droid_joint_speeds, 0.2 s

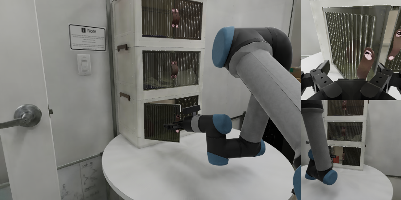R joints -206 -32 108 -238 -59 -9, 730 -63 152, 96 11 -27, 11 -99 0, 85. Camera 38 497 471, 83 -52 -21, -53 -85 -1

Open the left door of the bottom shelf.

[0.28, -0.05, 0.33, -0.36, -0.36, 0.11, 0.00]
